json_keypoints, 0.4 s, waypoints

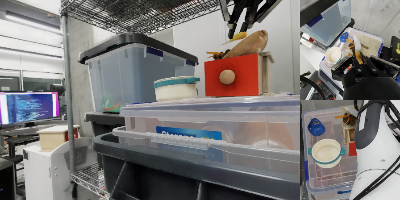R 750 -129 423, 48 45 -75, 58 -80 -11, 20. Camera 273 -235 269, 75 66 -2, 66 -75 -5
{"arm": {"points": [692.3, -183.9, 513.6, 737.9, -113.5, 425.5, 761.2, -145.5, 421.0]}}

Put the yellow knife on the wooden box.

{"arm": {"points": [736.7, -200.9, 513.5, 793.9, -139.1, 427.3, 803.0, -156.9, 423.0]}}
